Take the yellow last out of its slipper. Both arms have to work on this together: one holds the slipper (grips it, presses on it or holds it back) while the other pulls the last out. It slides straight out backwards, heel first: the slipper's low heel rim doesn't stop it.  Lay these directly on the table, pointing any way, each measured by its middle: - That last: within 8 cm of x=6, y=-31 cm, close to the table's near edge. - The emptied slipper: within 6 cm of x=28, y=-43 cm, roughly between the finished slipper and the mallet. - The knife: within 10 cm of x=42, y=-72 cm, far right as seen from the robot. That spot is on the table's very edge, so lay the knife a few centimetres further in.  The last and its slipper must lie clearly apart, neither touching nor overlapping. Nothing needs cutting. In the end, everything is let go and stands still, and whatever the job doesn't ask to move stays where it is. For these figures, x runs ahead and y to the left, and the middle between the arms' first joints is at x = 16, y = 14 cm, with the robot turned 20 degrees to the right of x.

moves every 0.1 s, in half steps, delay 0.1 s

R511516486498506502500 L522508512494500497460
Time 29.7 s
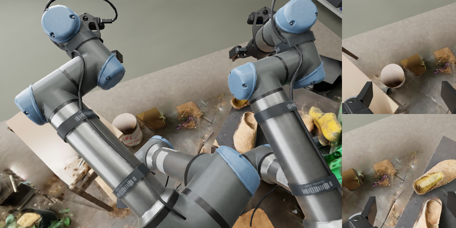C561 R568639386499588547600498505088 L438638378497588547600500507088

R519532471493512503500 L545516522489500492460
R539564442489524506500 L588532544478502486460
R548582425484530507500 L610540556471502481460
R558596411482536509500 L633548566465502478460
R559598409482536509500 L631548565465500478460
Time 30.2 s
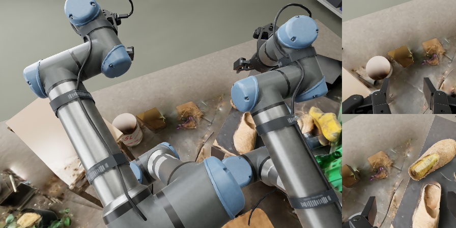C561 R575651375503592540599501490088 L454644386506594534599492506042

R559598407482538509500 L633548566467500478464
R559600407482538509500 L632548568467500478479
R559598409480538509500 L634548568467502478492
R559600409480536509500 L635548566465502478500
R559600409482536509500 L635548566465502478500
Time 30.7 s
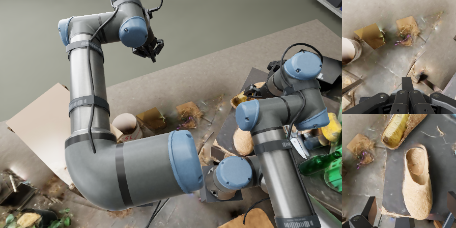C561 R589673355506597525592505461088 L483655400523597508597477510000

R559600407482536509500 L635548566466500476500
R559598409482538509500 L634548568466500476500
R559598409482538509500 L633548566465500478500
R556602410482536509500 L620542559471502481500
R556604410482534509500 L606538553474502483500
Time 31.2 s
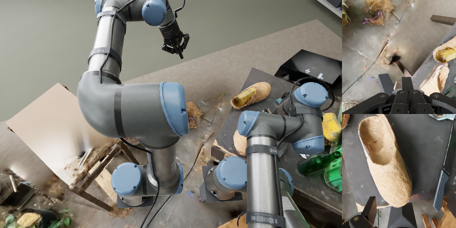C561 R602696334504599510576503436088 L513666415540590483591463518000

R553606416484528507500 L577526538482500487500
R551608420489522506500 L556520528485500491500
R542602434495512503500 L526508513493500495500
R534594447498506502500 L511504506
R522568465
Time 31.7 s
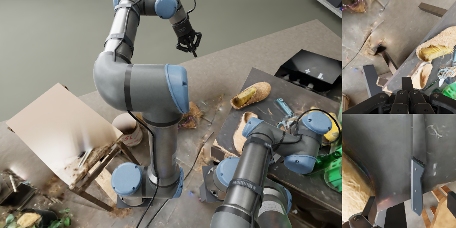C561 R613719317500600500564500423088 L527671422547584472588458522000

R515550474
R506522487
R501510494
hold
hold
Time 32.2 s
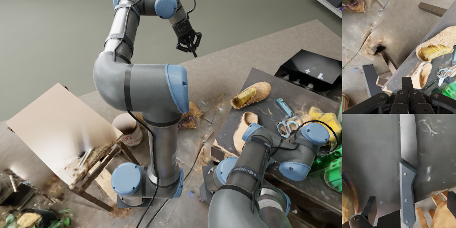C561 R616727312500600500563500423088 L527671422547584472588458522000

hold
R492516497500500500463
R485532493500502500463
R487544496500502500464
R494544499500502500478
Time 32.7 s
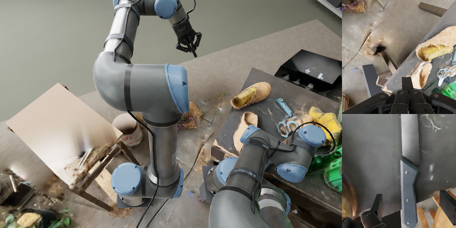C561 R614730312500600500563500422065 L527671422547584472588458522000

R500538500500500500493
R498532498
R500518498
R498510498
hold
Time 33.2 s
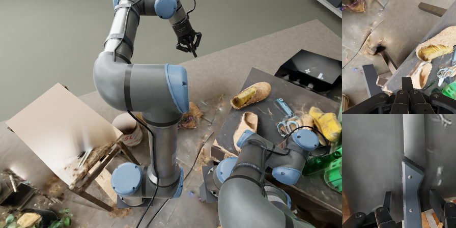C561 R614737312500600500563500422051 L527671422547584472588458522000

hold
hold
hold
R500500500500500500460
R500500500500500500460
R500498500500500500460
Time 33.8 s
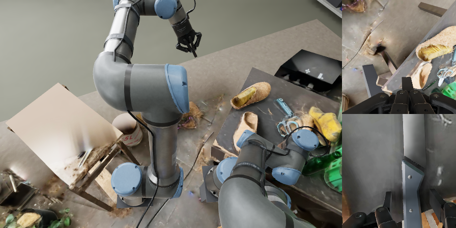C561 R614737312500600500563500422043 L527671422547584472588458522000

R500498500500500500464
R500498500500500500476
R502498502500500500476
R491486494500500500476
R482474485
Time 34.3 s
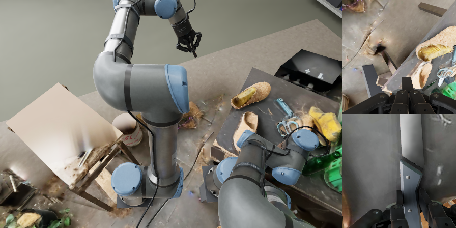C561 R614737311500600500563500422024 L527671422547584472588458522000

R480436484
R489410492
R496374499
R496364501
R510368534500512500490
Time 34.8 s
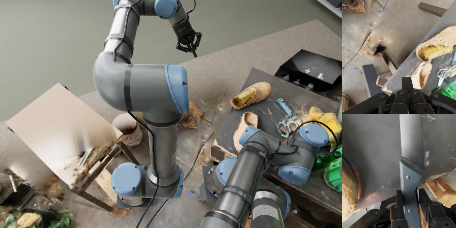C561 R611719309500600500563500422024 L527671422547584472588458522000

R525388567500520500490
R544436607500532500490
R552470623500536500490
R557498636500540500490
R559500636500540500490
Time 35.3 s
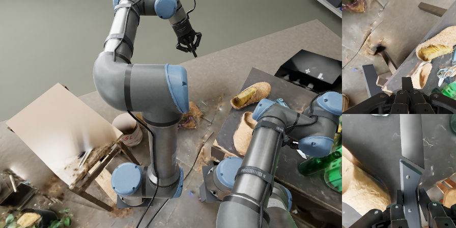C561 R618701328500600500546500411024 L527671422547584472588458522000

R560502634500538500490
R558502634500540502490
R557500636500540502490
R557502636500540502490
R557502636500538500490
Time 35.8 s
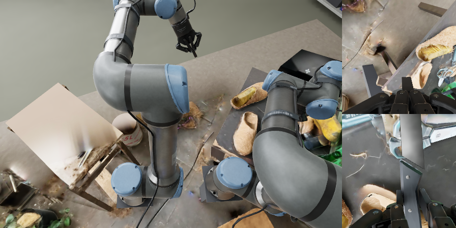C561 R632701359500600500516500401024 L527671422547584472588458522000

R557502636500538500490
R557500636500540500490
R559500636500540500490
R558502634498540500490
R557502636498538500490
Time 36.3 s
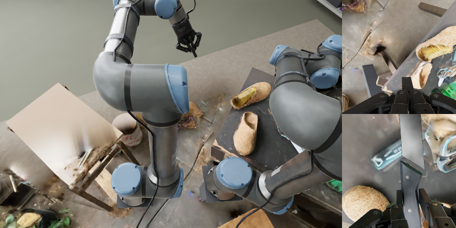C561 R645701390500600500485500401024 L527671422547584472588458522000

R558502634498540500490
R558502634500540500490
R557524630500538500490
R553544625500536502490
R536590585500524502490
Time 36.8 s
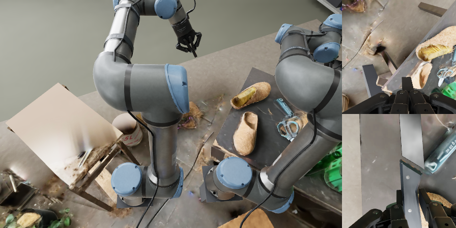C561 R658703420500600500456500410024 L527671422547584472588458522000

R520620550500514502490
R506630513
R501616506
R498582500
R498560498
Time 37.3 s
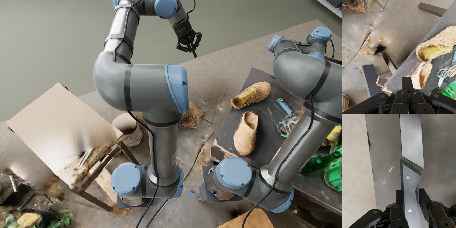C561 R662727430500600500448500414024 L527671422547584472588458522000

R498528500
R498514498
hold
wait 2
R500516500
R500530500
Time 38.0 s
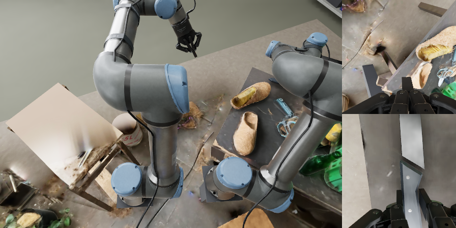C561 R662732430500600500448500414024 L527671422547584472588458522000

R500534500500500500525
R500528500500500500525
R500514500500500500525
R500508500500500500518
R500500500500500500507
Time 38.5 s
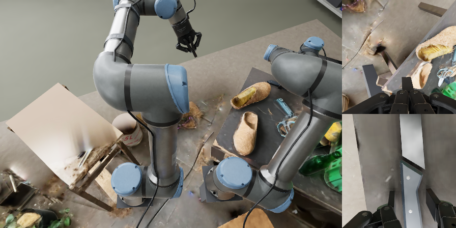C561 R662738430499600500448499414045 L527671422547584472588458522000

hold
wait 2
R500476500
R500454500
R500406500500500500539
R500376502500500500539
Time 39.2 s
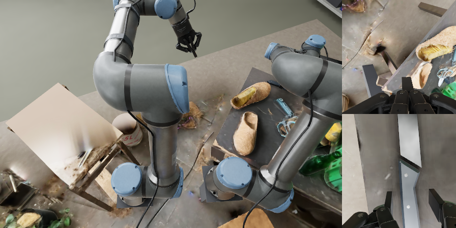C561 R662733429499600499448499414048 L527671422547584472588458522000

R462378485502484490539
R425404467501468480527
R385448447501450470515
R377470446499446469500
R370490443500442467500
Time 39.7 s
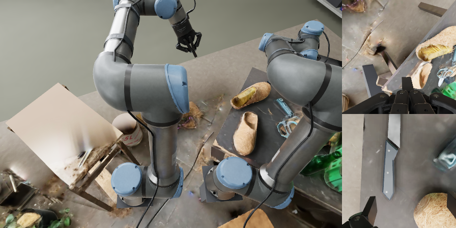C561 R648713423511599500467504406087 L527671422547584472588458522000

R372488443500444467500
R370490441502444468500
R370488443502444468500
R370490443502444468500
R372490445500444467500
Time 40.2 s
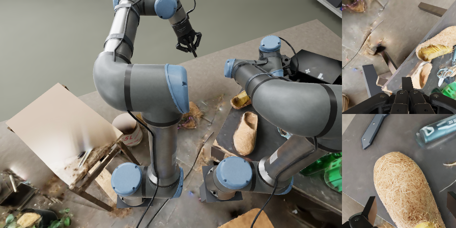C561 R619712410534594511513507401087 L527671422547584472588458522000

R387492452501450472500
R402492458500456476500
R430494470501470482500
R449494479500478488500
R477496490501490494500
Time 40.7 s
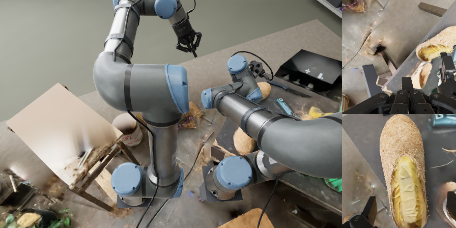C561 R596710400545586524546501411087 L527671422547584472588458522000

R491498494
hold
hold
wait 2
R508522503
R513544506500502500500
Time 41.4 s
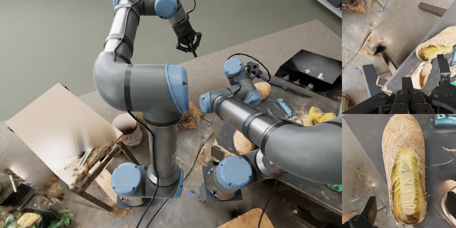C561 R594710399546585526549500413087 L527671422547584472588458522000

R521566510
R521568510
R523570510
R521566508
R519556507
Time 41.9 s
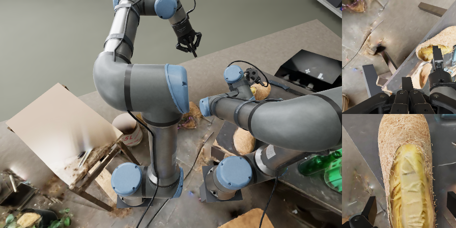C561 R598724402546585526548500412087 L527671422547584472588458522000

R515546507
R511534504
R508530503
R504518501
R502510500
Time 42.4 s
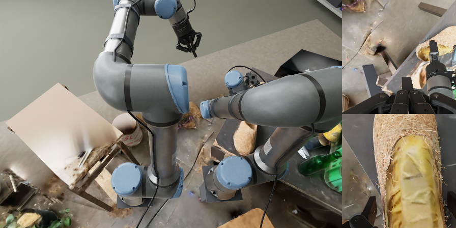C561 R601732403546585526548500412087 L527671422547584472588458522000

hold
hold
R500502498500502500460
R500502498500502500460
R500500498500500500460 L521506494
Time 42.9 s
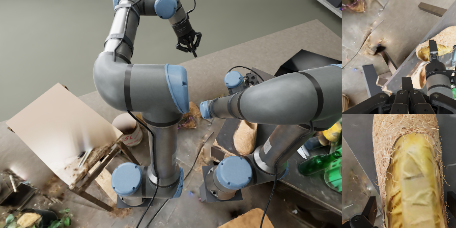C561 R601733403546585526548500412080 L527671422547584472588458522000

R500500500498500500460 L543510487
R500500500500500500460 L586520474
R500498500500502500460 L611526467
R502486514502500500460 L633532460
R503472527 L633534460
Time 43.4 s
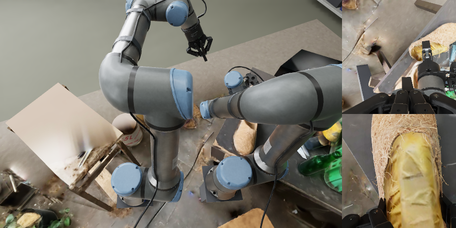C561 R601733403547585525547500412061 L542674418547584472588458522000

R503434531505498495490 L635536459
R502406521506498489490 L635536459
R522398479508474487490 L637536459
R540414446508452489490 L637536459
R555452406505430495490 L637536457
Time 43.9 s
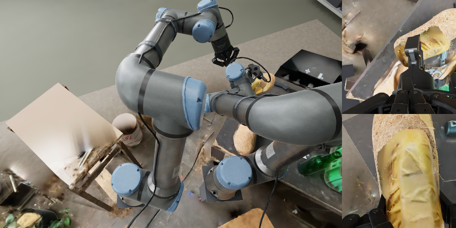C561 R603718404549581532555500417061 L572682409547584472588458522000

R554476402502426498490 L637534459
R557496394500424500490 L635536459
R557496396502424500490 L637536459
R555502396502426500490 L632544462
R555506396502426500490 L630552466
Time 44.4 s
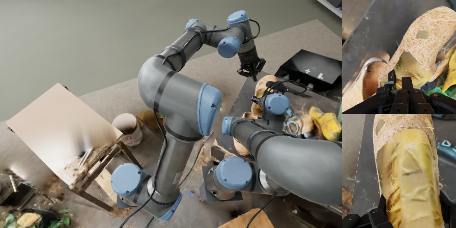C561 R616713382523580555592500461061 L603689400547584472588458522000

R542536420500444498490 L606562474
R532560447502462498490 L589564481
R512566480500484500490 L557552490
R506552491500492500490 L542540491
R500524502 L519520495
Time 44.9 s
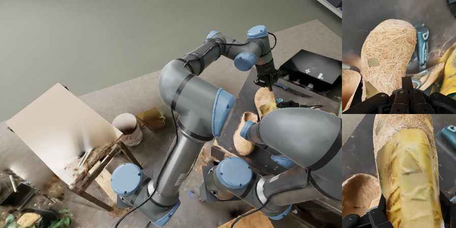C561 R623723367504580560600500494061 L623701396547584472588458522000

R500512500 L511510496
hold
R500496502
R502496502
hold
hold
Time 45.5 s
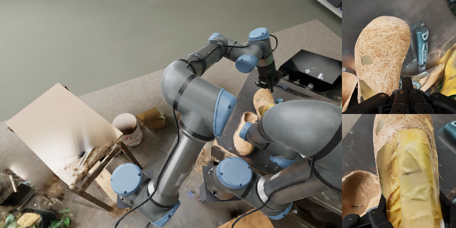C561 R623726367503580560600500495061 L625703395547584472588458522000

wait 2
R500518500496502501490 L500520500
R500536500489502502490 L500538502
R500544500486500502490 L500566500
R500534500486500500490 L500578500
R500518500492500501490 L498570498
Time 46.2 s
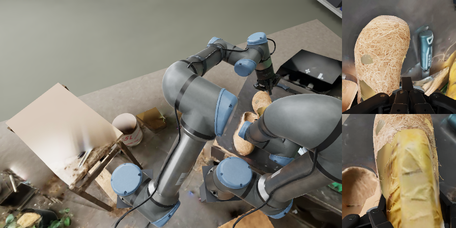C561 R623731368503583555600500494061 L625711395547584472588458522000

R500510500 L498552498
L498534498
L500530500
L498518500
L498508498
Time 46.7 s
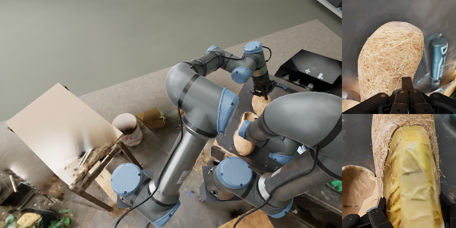C561 R623732368503585553600500494061 L625721395547584472588458522000

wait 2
L500500500
L500502500
hold
L500504500
L500504500
L500506500
L498506498
L498506498
L498508498
L498506498
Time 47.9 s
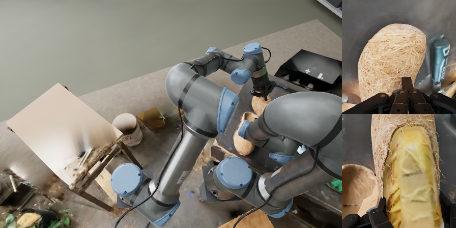C561 R623733368503585553600500494061 L625722395547584472588458522000

L498506498
L498508498
L498508498
L498508498
L498510498
L498510498
R499498482 L498510498
R496496463 L498510498
R496494442 L498510498
R496494440 L498510498
R499494427 L498510498
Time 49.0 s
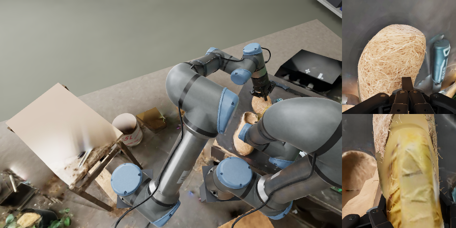C561 R623732361503585553600500494061 L625722395547584472588457522000

R496496416 L498510498
R496496406 L496510497
R495496404 L496510497
R495494404 L496510497
R495494404 L496510497
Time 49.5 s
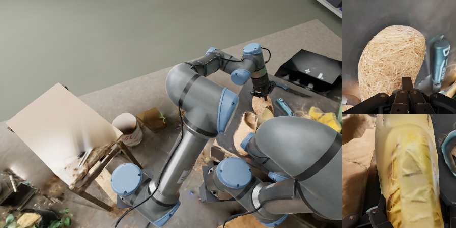C561 R622732341503585553600500494061 L625722395547584472588457522000

R495488402504498499490 L496510497
R496484398 L496510497
R495478402508500499490 L496510497
R496474408508500499490 L496512497
R498478429506500499490 L496512497
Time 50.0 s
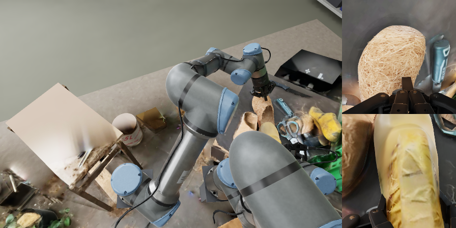C561 R620729318502583555600501495061 L625722395547584472588457522000

R501482449505500497490 L496512497
R502492478 L496512497
R502496490 L496512497
L496512497
L496512497
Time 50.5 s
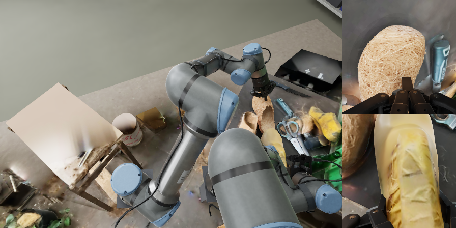C561 R620727310503582557600500494061 L625722395548584472588457522000

L496512497
L496512497
L496512497
L496512497
L496512497
R502500500500486500490 L496490497
R504502501500472500490 L496468497
R508504499498446500490 L474432508498500502540
R511508498498432500490 L456402521500500500540
R513508498496424499490 L425396534500500500540
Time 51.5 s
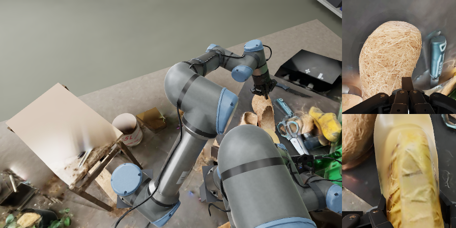C561 R621727310491582556599499516061 L623716395546584471588459522007

R511512496496426499490 L412404537502500500540
R509522497494444499490 L412422537502500500540
R507534497494460497490 L423434531500500500540
R500538498494482499517 L447454523500500500538
R500532498496492497517 L460464517500500498525
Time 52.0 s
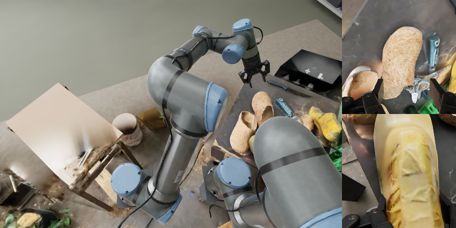C561 R623731309469584544582500558061 L606697403546584472588459522068

R498518500498500500517 L482482509500500498513
R496510497498500500513 L491490505
R496502497
R496502497
hold
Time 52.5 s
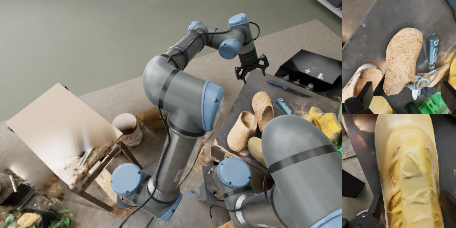C561 R624734309469585543581500559077 L602694404547584472588458522087

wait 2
R500476500
R500450502
R502402502493500495500
R500376500486500489500
R488358512475500481511
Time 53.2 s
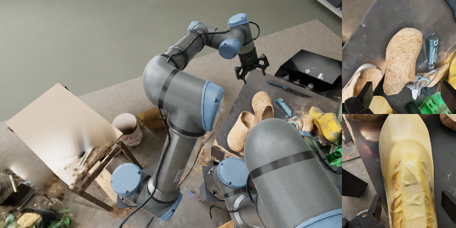C561 R623723309470586540581501559077 L602694404547584472588458522087

R474364524472500477511
R461384536472500477510
R461400536473500479500
R471432529480500486500
R480450521486500489500
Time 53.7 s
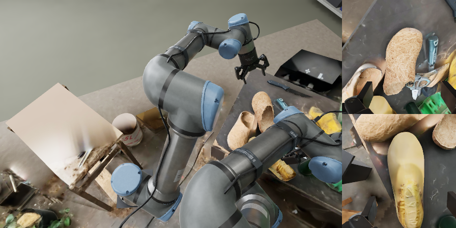C561 R617696315484596521581500559087 L602694404547584471588458522087

R490478508495500495500
R495488505
hold
hold
hold
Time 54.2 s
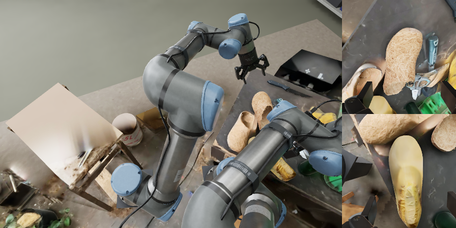C561 R615692317488598517581500559087 L602694404547584471588458522087

hold
hold
hold
hold
hold
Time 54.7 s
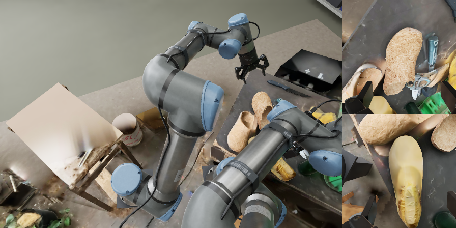C561 R615692317488598517581500559087 L602694404547584471588458522087

hold
hold
hold
hold
hold
